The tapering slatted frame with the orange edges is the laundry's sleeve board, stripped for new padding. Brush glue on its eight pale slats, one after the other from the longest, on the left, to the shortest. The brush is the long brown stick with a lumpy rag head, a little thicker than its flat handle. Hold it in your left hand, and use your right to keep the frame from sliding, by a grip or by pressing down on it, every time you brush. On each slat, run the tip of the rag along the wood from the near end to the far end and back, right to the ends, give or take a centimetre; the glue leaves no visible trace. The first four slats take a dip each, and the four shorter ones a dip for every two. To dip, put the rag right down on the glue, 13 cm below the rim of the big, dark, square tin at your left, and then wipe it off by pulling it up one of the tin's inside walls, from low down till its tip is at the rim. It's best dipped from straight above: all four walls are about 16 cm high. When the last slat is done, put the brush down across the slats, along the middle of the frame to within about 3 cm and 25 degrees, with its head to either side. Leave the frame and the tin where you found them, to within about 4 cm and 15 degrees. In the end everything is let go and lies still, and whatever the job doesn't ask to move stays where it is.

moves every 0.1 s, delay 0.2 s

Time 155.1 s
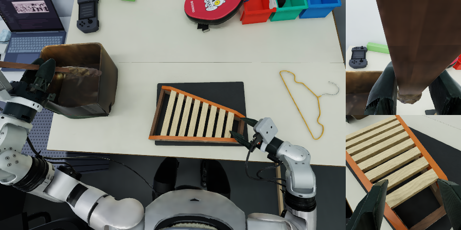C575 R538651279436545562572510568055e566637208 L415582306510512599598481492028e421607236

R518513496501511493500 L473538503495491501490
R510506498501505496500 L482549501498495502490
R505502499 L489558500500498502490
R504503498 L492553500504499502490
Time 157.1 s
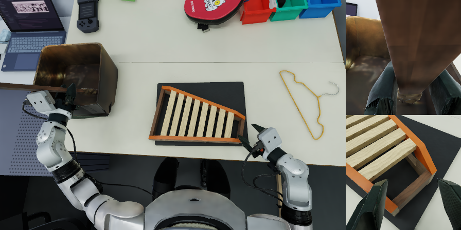C575 R545657277450550571582502557055e564638200 L403627310498521598599484506028e425628228

L497504498
L498504499
L498503499
L499503499
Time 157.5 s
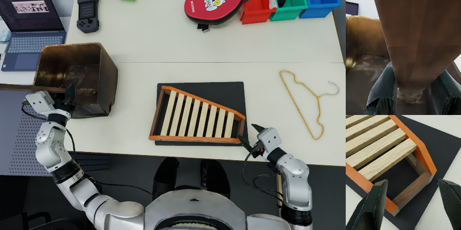C575 R545657277450550571582502557055e564638200 L403627310497521598598484507028e425628228

L499503499
L504500500
L509498500
L521495500
L532491501
L534492502501503498490
L531493502501505498490
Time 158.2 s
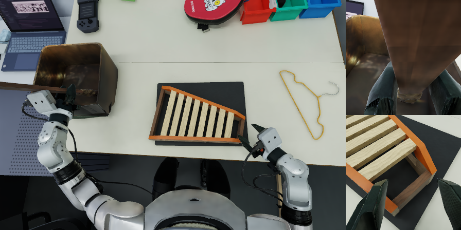C575 R545657277450550571582502557055e564638200 L405627309491525597598486513028e426629228

L522493503502505498490
L515493503503505498490
L511493503503504498490
L511493503504504498490
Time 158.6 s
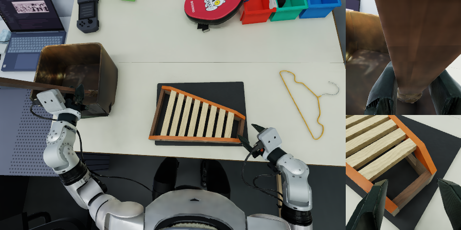C575 R545657277450550571582502557055e564638200 L410627309492526596598486512028e427631228

L511493503503504498490
L510493503504504499490
L507494503503503499490
L505493503503502500490
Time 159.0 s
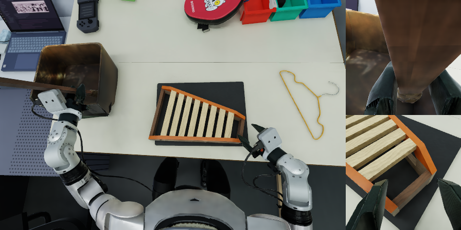C575 R545657277450550571582502557055e564638200 L412627309493526596598485511028e427632228

L505494502503502500490
L505494502503502500490
L505494502502502500490
L504495502
L503497501
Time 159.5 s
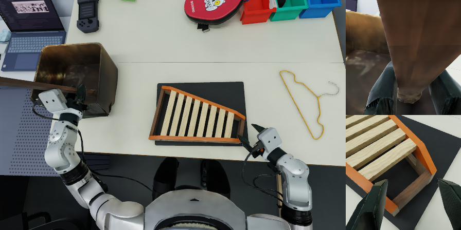C575 R545657277450550571582502557055e564638200 L412626309494525597598485510028e427632228

L503498501
L503498501
L502498501
L502499500
L502499500
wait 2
R497507503500500500460
R495514505500500500460
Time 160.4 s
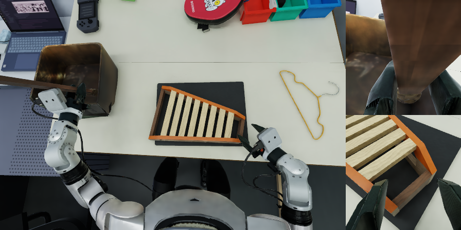C575 R545657277450550571582502557048e563638200 L412625310494525597598485510028e427632229

R493521507500500500471 L502486497503501499490
R493524506500500500490 L502472494505500500490
R495521503 L502458491507500500490
R497518499 L501454489507499500490
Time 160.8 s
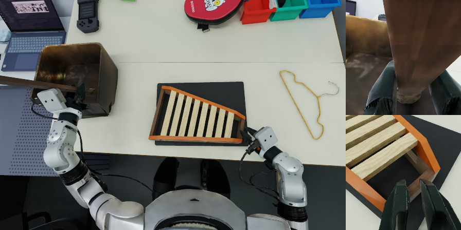C575 R544663279450550571582502557013e562639201 L413621309495522597598485509029e427630229

R498514497 L500454487506498500490
R500517494 L500456487505497499490
R500516493495500500500 L500458489504498499490
R500514494495501500500 L501461490503499499490
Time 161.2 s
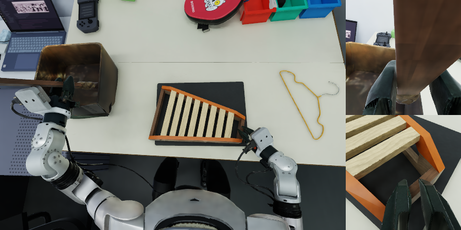C575 R543664280449546573581498558012e561640200 L415603306495512599599484507029e425625233

R500514494494501500500 L502463492501502500490
R500513494494501500500 L492470493496500500473
R500513494493501500500 L506490486495511502473e487478479
R500513494493501500500 L521512479494521503473e488496466
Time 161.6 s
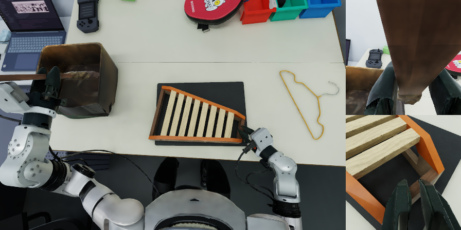C575 R543664280449545573581497559012e560640200 L420583302505504600599486495028e423617234

R500514493493501500500 L535526470498529503490
R500514493493501500500 L542521464503533504490
R500514493494501500500 L542524462504534506490
R500513494494501500500 L540526464504533507490
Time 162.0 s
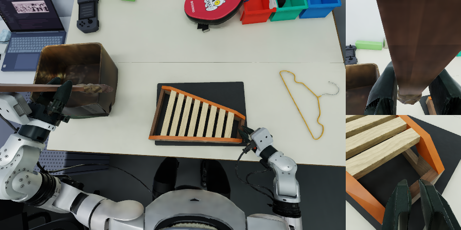C575 R543664280449545573581497559012e560640200 L436593290547508588588487454028e421618225

R500513494494501500500 L541529466504533506490
R500513494493502500500 L542532468504533506490
R500513494493502500500 L540534473502531507490
R500513494493501500500 L538535477501529507490
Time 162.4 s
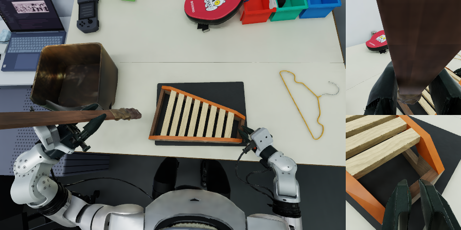C575 R543664280449545573581497559012e560640200 L452600277579506561561495421028e422624218

R501514494494501501500 L525536486500519505490
R500514493494501501500 L514537494499510503490
R500513494494501500500 L502533502498500503490
R500513494493501500500 L497528507498496503490
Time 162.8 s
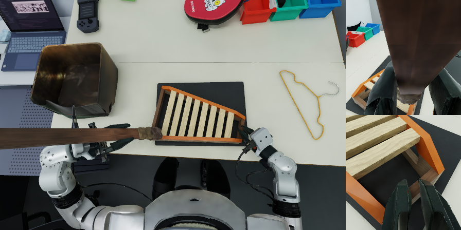C575 R543664280449545573581497559012e560640200 L465611268595508531531501405028e424629216

R500513494493502500500 L494523508497494502490e501499488
R501514493493502500500 L493520509497494502490e499497488
R501514493493502500500 L492514509497493501490
R500513493494501500500 L492508509498493500490
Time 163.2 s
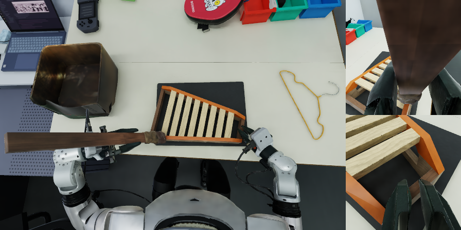C575 R543664280449545573581497559012e560640200 L466618267595510528528501404028e426632214

R500513493494501500500 L492507509497493501490
R500513493494501500500 L492506509497493501490
R500513493493501501500 L492506508497493501490
R501514493493501501500 L492506508497493501490
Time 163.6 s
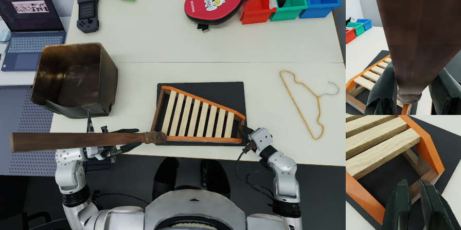C575 R543664280449545573581496559012e560640200 L466619267596509528528501404028e426631213

R501513494493501501500 L493505507498494501490
R500513493494501501500 L495504506499495501490
R499513493493501501500 L496503504499497501490
R499513493494501501500 L497503503
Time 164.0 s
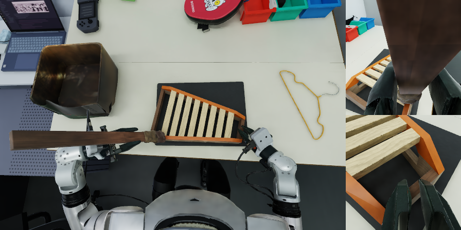C575 R543664280449545573581496559012e560640200 L465619268595509531531500405028e426631212

R500514493493502501500 L498503502
R500513494493502500500 L499502501
R500513493493502501500 L499502501
R500513493493501501500 L501501512499496501490
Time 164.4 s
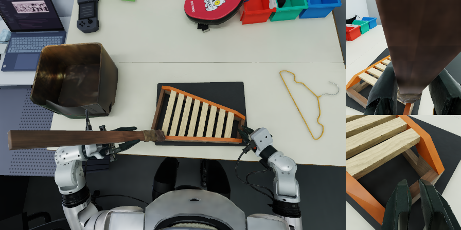C575 R543664280449545573581496559012e560640200 L464619269594509532533500405028e426631213

R500513493494501501500 L503499522500494501490
R500514493493501501500 L508499538500492499490
R500513493493501501500 L512500546500492498490
R500513493493501500500 L515501552499492498490
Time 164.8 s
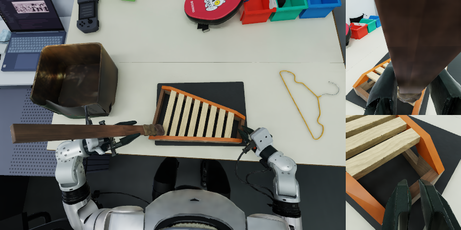C575 R543664280449545573581496559012e560640200 L465619277591511540541501409028e426631218

R500513493493501500500 L516504553499491498490
R500513493493501501500 L518504554499491498490
R501513493493502501500 L519504554499491498490
R500513493493501501500 L518503544499493499490
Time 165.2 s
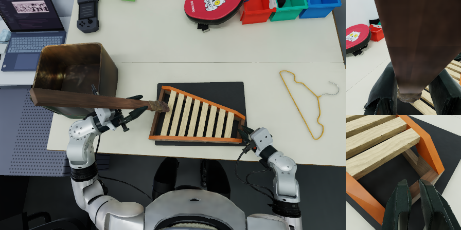C575 R543664280449545573581496559012e560640200 L470619297585508552552501415028e429632231

R500514493493501501500 L517503534499495499490
R500514493493501501500 L515501508500501500490
R500513493494501501500 L513501488500505501490
R500513493494501501500 L506500466500509501490
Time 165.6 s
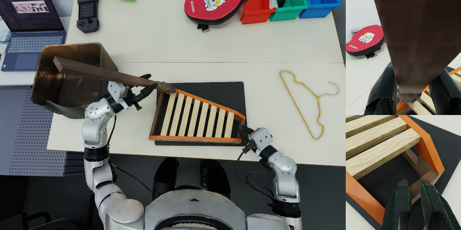C575 R543664280449545573581496559012e560640200 L475620309580507559559500420028e432632238

R500513493494501500500 L500499454498511501490
R500514493493502500500 L497499446498513501490
R500513493493502500500 L497499444497513501490
R501513493493502500500 L496499443497513500490
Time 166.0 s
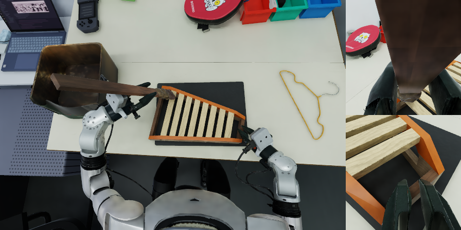C575 R543664280449545573581496559012e560640200 L472620298583509554554502416028e430633231

R501513493493501501500 L495499443497514500490
R500513493493501501500 L494499443498514500490
R500514493493501501500 L493499443498514501490
R500513493494501501500 L493498453498511501490
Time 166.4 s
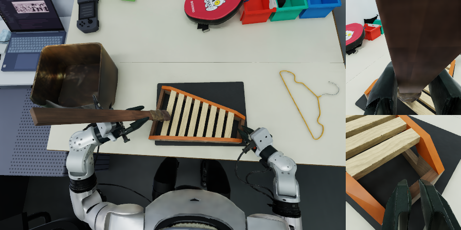C575 R543664280449545573581496558012e560640200 L468620280589510545545501411028e426632218

R500513493494501501500 L493498463498510500490
R500513493494501501500 L497489478499507500490
R500514493493501501500 L500480488499505499490
R500514493493501501500 L494464500500497498490
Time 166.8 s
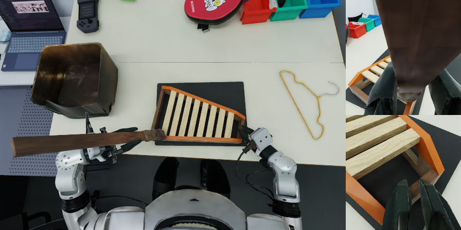C575 R543664280449545573581496559012e560640200 L464618267592513536536499407028e425629210

R500513493493502501500 L485454508501491497490
R500513493493501500500 L467455521500480495490
R500514493493502500500 L453459531500472493490
R500514493493501501500 L444463537499466492490
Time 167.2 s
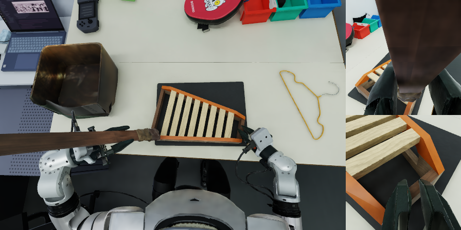C575 R543664280449545573581496559012e560640200 L459607270588513546547500412028e422624212

R501513493493501500500 L442463539500465493490
R500513493493501501500 L441464538500465493490
R500513493493501501500 L440465537500466493490
R500514493493501501500 L438468535499467493490
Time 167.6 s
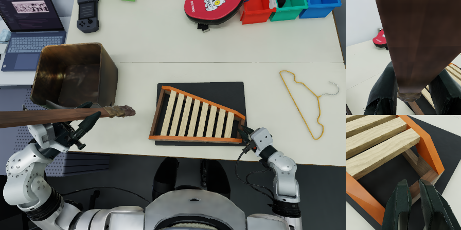C575 R543664280449545573581496559012e560640200 L436593287555509583584495446028e419614217

R500514493493501501500 L438472535498468493490
R500513493493501501500 L441487532498470493490
R500513493493501500500 L445500529498472494490
R500513493493501501500 L460529520497478495490
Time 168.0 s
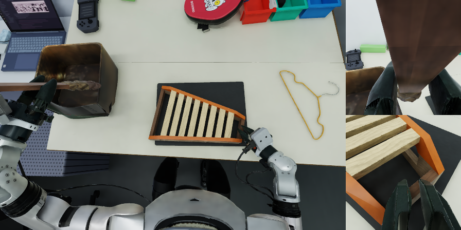C575 R543664280449545573581496559012e560640200 L416584299521509597597489480028e418608221

R500514493493501501500 L473548514497483497490
R500514493493501501500 L486561511496490499490
R500513493493501501500 L494558511496494502490
R500513493493501500500 L499553512495499502490
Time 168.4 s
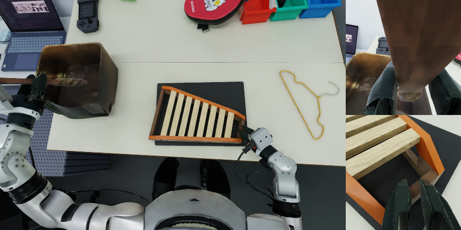C575 R543664280449545573581496559012e560640200 L403603305497516599598482506028e419612223

R500513493493501500500 L502547513495502502490
R500514493493501501500 L502533511497503501490
R500513493493502501500 L503525508
R500513493493502501500 L504514505
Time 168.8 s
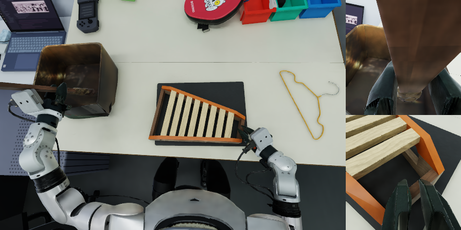C575 R543664280449545573581496559012e560640201 L401624308494526596598484510028e421620223

R500513493493501501500 L504507504503502501490
R500514493493501501500 L504503503
R500514493493501501500 L504502502
R500513493494501501500 L504502501
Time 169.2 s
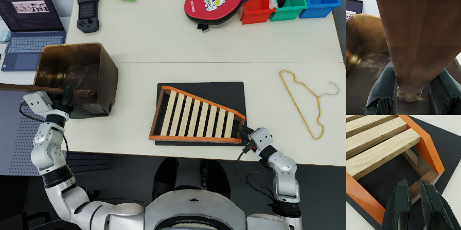C575 R543664280449545573581496559012e560640200 L402627309494523597598485510028e421622223

R500513493494501501500 L504502501
R500513493493501501500 L504502501
R500513493493502500500 L504502501
R500514493493502500500 L503502501
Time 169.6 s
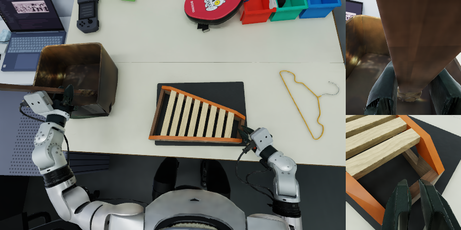C575 R543664280449545573581496559012e560640200 L402627309494523597598485509028e421622224

R500514493493501501500 L503502500
R500514493493501501500 L503502500
R500513493493501501500 L503501500
R500513493494501501500 L513497500
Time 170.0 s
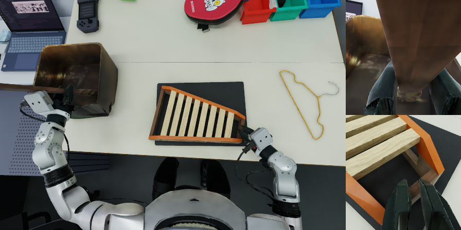C575 R543664280449545573581496559012e560640200 L402627309494523597598485509028e422623224

R500513493493501501500 L523493501499501499490
R500513493493501501500 L530492501
R500514493493502501500 L531492500
R500514493493502501500 L521479497503500500490
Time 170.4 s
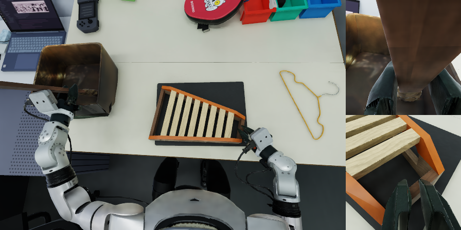C575 R543664280449545573581496559012e560640200 L408627309495525597598485509028e422623223

R500514493493501500500 L510465494505500501490
R500513493493501501500 L505451492509500500490
R500514493493502501500 L505442492512500500490
R501513493493502500500 L505439491512500500490
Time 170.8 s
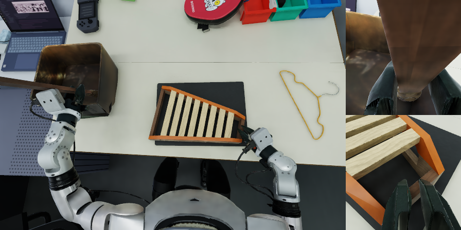C575 R543664280449545573581496559012e560640200 L412621307494526596598485510028e422623223

R500513493493501500500 L506438491512500501490
R500514493493501501500 L507440491512501500490
R500513493493501501500 L508442491512501500490
R500513493493501500500 L508441494509504500490
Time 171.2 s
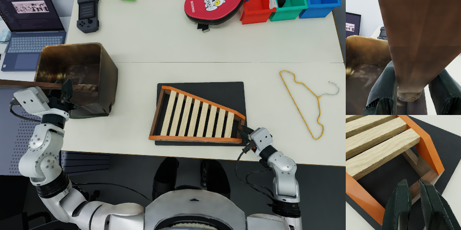C575 R543664280449545573581496558012e560640200 L413605304492518598598485511028e420618224

R500513493493501500500 L509439496507506500490
R500514493493501501500 L516458488505512500490
R501513493493501501500 L525481481503517500490
R501513493494501500500 L541499470504524501490
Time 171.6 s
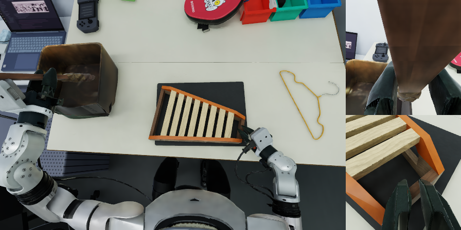C575 R543664280449545573581496558012e560640201 L418587302501512599599486501028e419612225

R500513493494501501500 L553506462506529504490
R500513493493501501500 L558514458506533505490
R500514493493501501500 L558515459507535507490
R500514493493501500500 L556517463507536506490
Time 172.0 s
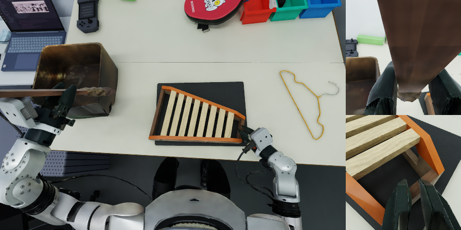C575 R543664280449545573581496559012e560640200 L435594290536511593593485466028e420617221

R500513493493501500500 L554519466507537506490
R500513493493501500500 L552519470508537506490
R501513493493502500500 L552522473507538507490
R501513493493501501500 L548522477506534506490
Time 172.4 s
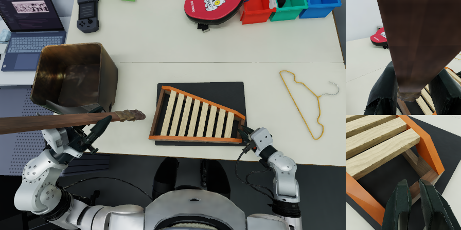C575 R543664280449545573581496559012e560640201 L454602277573509567568491427028e422625217

R501513493493501501500 L544522479505531505490
R500514493493501501500 L530524486504521503490
R500513493493501501500 L518524492504513502490
R500513493493501501500 L508521498503505502490
